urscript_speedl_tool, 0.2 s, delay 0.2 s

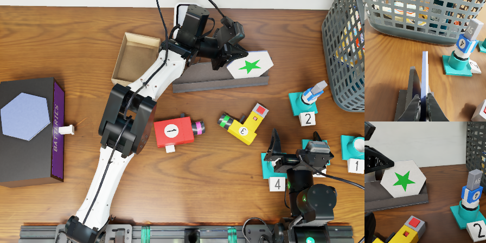R 290 718 216, 4 8 100, 100 4 -4, 98. L 188 761 471, 95 30 3, 7 -14 -99, 7. Camera 900, 2 94 33, 100 -2 0

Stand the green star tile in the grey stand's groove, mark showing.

speedl(in_tool([0.000, 0.000, 0.000, 0.00, 0.00, 0.00]), a=5) # right
rq_move(0) # right
speedl(in_tool([-0.003, -0.001, -0.004, 0.00, 0.00, 0.00]), a=5) # left
rq_move(255) # left
